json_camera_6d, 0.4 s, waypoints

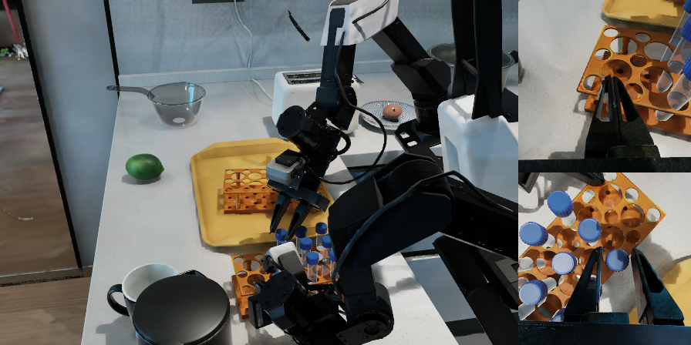R 41 100 901, -41 91 -6, -80 -32 51, 26. L 1 185 842, -46 -17 87, 88 -21 43, 0. Camera 658, 0 -86 -51
{"right": {"position": [0.041, 0.100, 0.901], "rotation": [-0.447, -0.257, -0.857, -0.796, -0.323, 0.512], "gripper": 0.026}, "left": {"position": [0.001, 0.185, 0.842], "rotation": [-0.109, -0.962, -0.249, 0.880, -0.210, 0.426], "gripper": 0.000}}

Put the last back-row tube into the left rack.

{"right": {"position": [0.040, 0.083, 0.889], "rotation": [-0.442, -0.255, -0.860, -0.798, -0.325, 0.507], "gripper": 0.025}, "left": {"position": [0.007, 0.186, 0.839], "rotation": [-0.158, -0.959, -0.235, 0.875, -0.247, 0.417], "gripper": 0.000}}
